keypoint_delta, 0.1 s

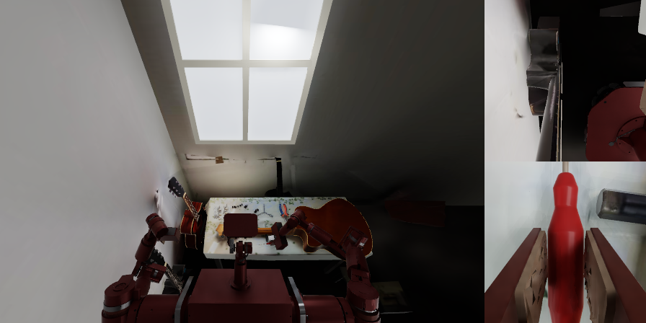R 191 1224 457, -30 95 -3, -13 -1 99, 16. L -417 1072 408, 0 100 2, 100 0 0, 74. Camera 1254, 0 71 70, 100 0 0

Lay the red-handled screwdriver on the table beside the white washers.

R489464500497501516502501485 L500500500500500500500500500
